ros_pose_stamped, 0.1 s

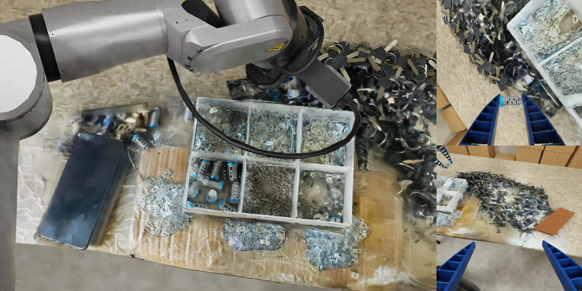R 242 -412 188, 75 31 -59, 40 -91 3, 102. L 523 30 88, 25 -29 -92, -87 34 -35, 33. Camera 146 59 875, 27 5 -96, 34 -94 5
right_pose: {position: {x: 0.2424, y: -0.4116, z: 0.1876}, orientation: {x: -0.870, y: -0.191, z: -0.447, w: 0.081}}
right_gripper: {position: 0.1022}
left_pose: {position: {x: 0.5229, y: 0.0303, z: 0.0877}, orientation: {x: -0.541, y: 0.818, z: -0.196, w: 0.026}}
left_gripper: {position: 0.0326}

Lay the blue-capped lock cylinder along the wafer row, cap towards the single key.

left_pose: {position: {x: 0.5365, y: 0.0746, z: 0.0816}, orientation: {x: -0.497, y: 0.850, z: -0.171, w: 0.047}}
left_gripper: {position: 0.0000}
